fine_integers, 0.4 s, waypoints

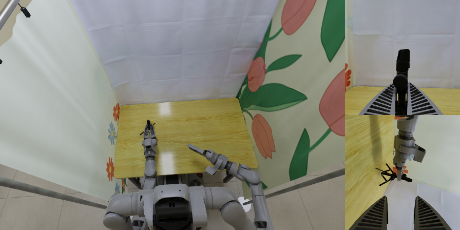R 340 -131 189, 58 80 -13, -10 24 97, 53. L 544 140 130, 100 3 -2, 3 -100 0, 20. Camera -86 -16 1313, 51 -1 -86, -6 -100 -2
33990,-13141,18861,4059,19875,16132,5346,54438,14044,12952,-22345,-372,-21836,1951

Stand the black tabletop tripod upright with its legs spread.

33987,-13141,18855,4065,19861,16151,5504,54545,14379,12141,-22287,-414,-21819,0
